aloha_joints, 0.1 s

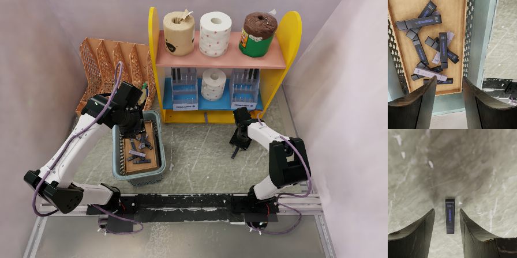R joints 12 90 49 -36 11 41, 271 -259 24, 27 -14 -95, -51 -86 -2, 34. L joints -31 76 89 -80 -6 -40, 215 173 250, 39 -10 -92, 16 -97 17, 36. Camera -178 -8 951, 51 -3 -86, -1 -100 3
[-0.543, 1.323, 1.547, -1.394, -0.108, -0.706, 0.39, 0.205, 1.568, 0.859, -0.632, 0.192, 0.712, 0.38]

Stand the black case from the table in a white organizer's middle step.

[-0.543, 1.323, 1.547, -1.394, -0.108, -0.706, 0.38, 0.201, 1.596, 0.869, -0.645, 0.195, 0.716, 0.39]
